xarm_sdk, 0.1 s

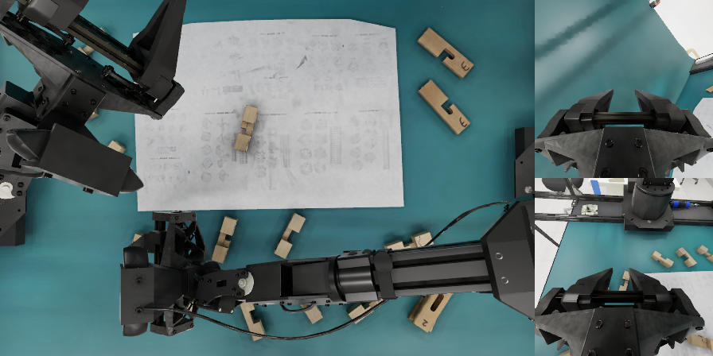R -106 187 87, 3 82 -57, 100 -1 3, 33. L 166 97 362, 75 -63 19, -34 -62 -71, 48. Camera -4 6 698, 2 0 -100, 1 -100 0
right.set_servo_cartesian([-106.0, 187.2, 86.5, 177.2, -54.9, 91.5])
right.set_gripper_position(444)
left.set_servo_cartesian([165.6, 97.0, 361.5, -74.7, -42.6, -140.5])
left.set_gripper_position(633)

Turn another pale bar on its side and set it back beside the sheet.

right.set_servo_cartesian([-100.4, 145.2, 64.7, 180.7, -44.6, 73.6])
right.set_gripper_position(449)
left.set_servo_cartesian([124.4, 101.7, 310.3, -78.6, -18.7, -152.5])
left.set_gripper_position(651)
